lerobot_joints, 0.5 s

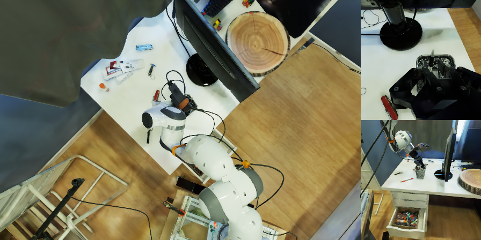R joints 30 42 22 -100 -69 122 -51, 534 415 129, 52 -34 -78, -55 -84 0, 32. Camera 298 366 1474, 10 4 -99, 35 -94 0
{"j1.pos": 29.8, "j2.pos": 41.6, "j3.pos": 21.9, "j4.pos": -99.6, "j5.pos": -69.3, "j6.pos": 121.9, "j7.pos": -51.3, "grip.pos": 37}

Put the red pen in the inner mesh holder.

{"j1.pos": 29.8, "j2.pos": 40.9, "j3.pos": 22.1, "j4.pos": -100.5, "j5.pos": -69.4, "j6.pos": 121.6, "j7.pos": -51.3, "grip.pos": 37}
